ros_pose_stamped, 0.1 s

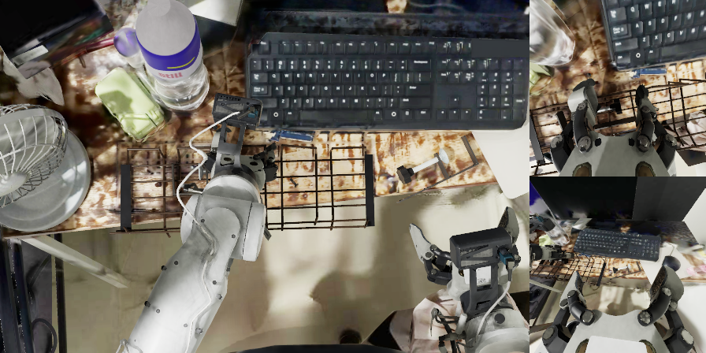R 354 -249 203, 95 13 -28, 14 -99 1, 120. L 497 32 39, 63 -13 -77, -19 -98 0, 64. Camera 188 15 1287, 20 -1 -98, -4 -100 0
right_pose: {position: {x: 0.3535, y: -0.2490, z: 0.2027}, orientation: {x: -0.798, y: -0.057, z: -0.599, w: 0.039}}
right_gripper: {position: 0.1202}
left_pose: {position: {x: 0.4973, y: 0.0318, z: 0.0388}, orientation: {x: 0.935, y: -0.091, z: 0.340, w: 0.034}}
left_gripper: {position: 0.0637}

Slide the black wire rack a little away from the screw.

left_pose: {position: {x: 0.4971, y: 0.0312, z: 0.0388}, orientation: {x: 0.936, y: -0.088, z: 0.340, w: 0.033}}
left_gripper: {position: 0.0775}
